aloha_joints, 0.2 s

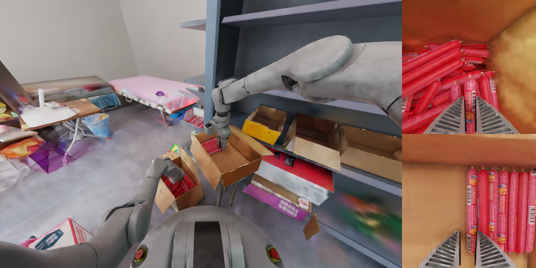R joints 59 -7 -139 -63 43 -15 61, 607 -104 478, 7 -9 -99, 91 41 3, 25. L joints 29 -3 -6 -59 -49 46 37, 598 170 171, 40 -9 -91, 54 -79 31, 15. Base. Camera 38 24 987, 81 0 -58, 0 -100 0
[0.512, -0.053, -0.104, -1.023, -0.854, 0.799, 0.644, 0.12, 1.030, -0.116, -2.419, -1.105, 0.747, -0.260, 1.073, 0.21, 0.000, 0.000, 0.000]

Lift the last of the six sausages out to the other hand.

[0.512, -0.053, -0.104, -1.023, -0.854, 0.799, 0.644, 0.07, 1.030, -0.114, -2.419, -1.102, 0.747, -0.259, 1.077, 0.20, 0.000, 0.000, 0.000]
